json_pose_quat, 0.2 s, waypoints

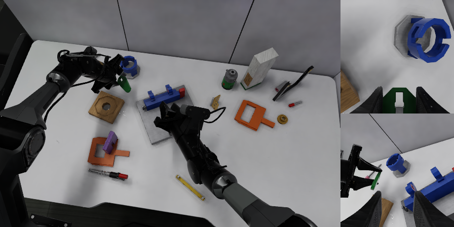R 400 8 184, 78 52 -34, 25 -76 -59, 32. L 520 202 95, 37 -26 -89, 72 -53 45, 33. Camera 101 -46 870, 38 6 -92, 16 -99 0
{"right": {"position": [0.400, 0.008, 0.184], "rotation": [0.341, -0.818, 0.040, -0.463], "gripper": 0.032}, "left": {"position": [0.520, 0.202, 0.095], "rotation": [0.206, 0.868, 0.439, 0.108], "gripper": 0.033}}

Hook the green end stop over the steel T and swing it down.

{"right": {"position": [0.402, 0.014, 0.190], "rotation": [0.344, -0.814, 0.032, -0.467], "gripper": 0.033}, "left": {"position": [0.493, 0.152, 0.118], "rotation": [0.229, 0.805, 0.544, 0.065], "gripper": 0.000}}
